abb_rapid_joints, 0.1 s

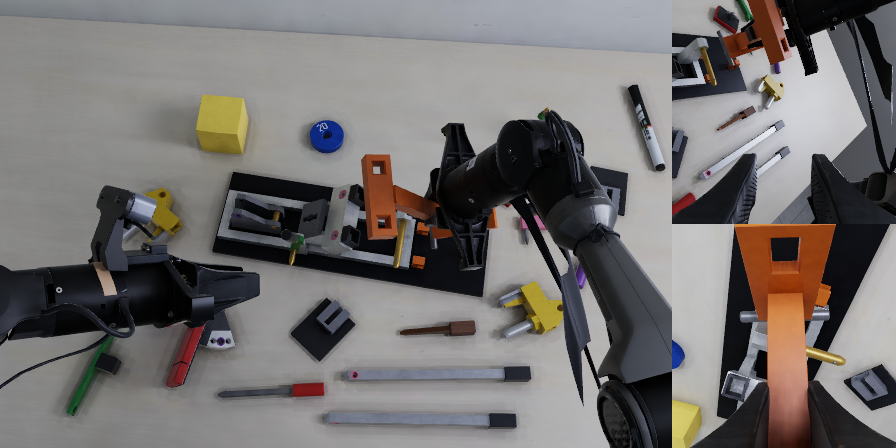R joints 21 109 -89 18 62 92, 381 -96 153, 13 32 -94, -97 -18 -19, 20. L joints -8 61 -48 -61 60 26, 219 103 300, 35 -80 -48, -38 -59 71, 31. Camera -1 -14 951, 40 4 -91, 10 -99 0
T_ROB_R: MoveAbsJ [21.0,109.5,-89.1,18.3,62.2,91.6], vmax, fine, tool0;
T_ROB_R: g_MoveTo 19.9;
T_ROB_L: MoveAbsJ [-7.7,60.5,-48.1,-61.4,59.8,26.5], vmax, fine, tool0;
T_ROB_L: g_MoveTo 31.0;

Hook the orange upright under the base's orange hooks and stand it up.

T_ROB_R: MoveAbsJ [19.0,113.1,-90.5,17.4,63.8,98.0], vmax, fine, tool0;
T_ROB_R: g_MoveTo 0.0;
T_ROB_L: MoveAbsJ [-7.7,60.8,-47.7,-61.4,59.8,26.5], vmax, fine, tool0;
T_ROB_L: g_MoveTo 31.9;
